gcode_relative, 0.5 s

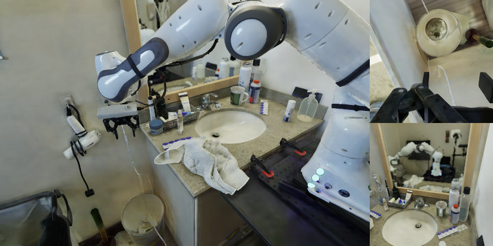R 582 485 73, 0 -1 -100, 34 94 -1, 68. Camera -103 602 523, 73 -45 -52, -54 -84 -3

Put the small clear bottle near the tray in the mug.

G91 G1 X-6.1 Y-64.8 Z24.9 A-1.1 B-3.4 C1.1 S49.8
